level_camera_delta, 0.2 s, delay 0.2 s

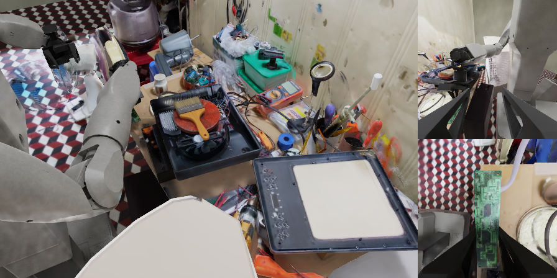R -305 774 865, -21 93 31, 85 2 52, 39. L -483 610 903, 56 -6 -83, -83 0 -56, 61. Camera 835, 0 74 67, 100 0 0

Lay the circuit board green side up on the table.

R505533506484500488486 L500500498500501500501
